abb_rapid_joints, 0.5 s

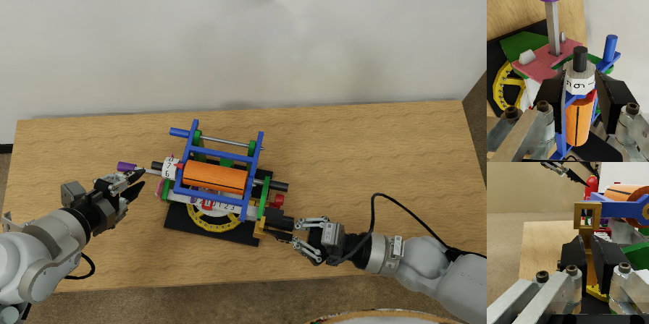R joints -27 40 -44 82 47 44 -32, 378 -16 348, 27 96 4, 96 -27 4, 12. L joints 64 -44 -32 -118 -146 8 -45, 471 215 402, 67 -45 -59, 59 -16 79, 28. Camera 129 45 1214, 41 -3 -91, -6 -100 0
T_ROB_R: MoveAbsJ [-26.8,40.3,-44.4,82.0,47.4,44.0,-32.1], vmax, fine, tool0;
T_ROB_R: g_MoveTo 12.1;
T_ROB_L: MoveAbsJ [64.3,-44.2,-31.9,-117.7,-145.7,7.8,-44.8], vmax, fine, tool0;
T_ROB_L: g_MoveTo 27.8;

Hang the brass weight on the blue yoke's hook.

T_ROB_R: MoveAbsJ [-27.0,41.2,-44.2,80.5,48.5,45.8,-33.2], vmax, fine, tool0;
T_ROB_R: g_MoveTo 0.0;
T_ROB_L: MoveAbsJ [64.3,-44.4,-32.0,-117.7,-145.6,7.9,-44.9], vmax, fine, tool0;
T_ROB_L: g_MoveTo 28.4;
